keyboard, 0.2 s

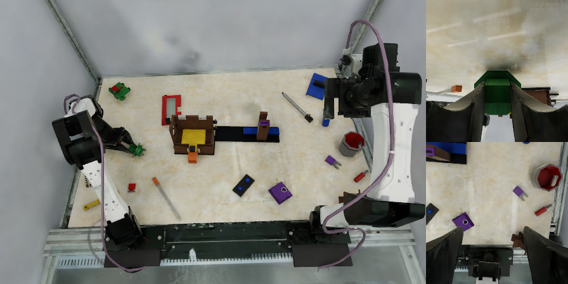R 328 634 461, -1 84 55, 100 1 0, 75. L -365 937 530, 38 92 -13, 29 1 96, 27. Camera 963, -3 86 51, 100 4 0

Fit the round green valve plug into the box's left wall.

L> r2 x27
